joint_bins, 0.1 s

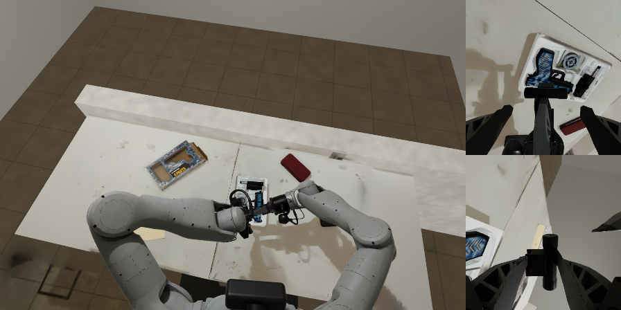R joints -7 -53 -38 -72 -71 -32 -64, 361 -11 136, -31 91 -29, -34 18 92, 36. L joints -35 -58 41 -131 65 -34 -27, 340 13 194, 35 -26 -90, 90 37 24, 81. Camera 77 49 1173, 48 3 -88, 8 -100 1

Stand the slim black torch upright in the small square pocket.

128 128 128 129 128 128 128 0 128 128 128 128 128 128 128 254
